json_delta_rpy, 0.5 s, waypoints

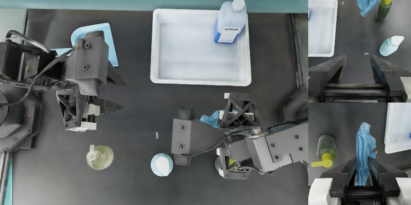R -60 -138 239, 30 0 -95, 95 -4 30, 13. L -15 76 307, 0 -69 -73, -100 0 -1, 38. Camera -160 5 803, 26 1 -97, 2 -100 -1

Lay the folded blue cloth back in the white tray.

{"right": {"position": {"x": 143.4, "y": 63.3, "z": -73.6}, "rotation": {"roll": -0.7, "pitch": -7.3, "yaw": 0.7}, "grip": 0.00}, "left": {"position": {"x": -0.1, "y": 0.0, "z": -0.1}, "rotation": {"roll": 0.0, "pitch": 0.1, "yaw": 0.0}}}
